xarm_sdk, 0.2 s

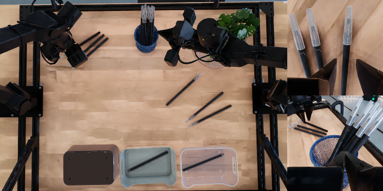R 225 -47 132, 37 84 -40, 91 -40 0, 0. L 212 286 22, 1 0 -100, 84 55 0, 23. Camera -19 12 859, 4 1 -100, -2 -100 -1
right.set_servo_cartesian([224.6, -46.6, 131.8, -179.8, -66.6, 66.0])
right.set_gripper_position(0)
left.set_servo_cartesian([212.3, 286.3, 22.4, 179.7, 0.3, 123.2])
left.set_gripper_position(246)

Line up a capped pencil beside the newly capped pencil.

right.set_servo_cartesian([224.7, -46.7, 131.7, -179.8, -66.6, 66.0])
right.set_gripper_position(6)
left.set_servo_cartesian([212.7, 285.8, 13.8, 179.7, 0.4, 123.2])
left.set_gripper_position(203)
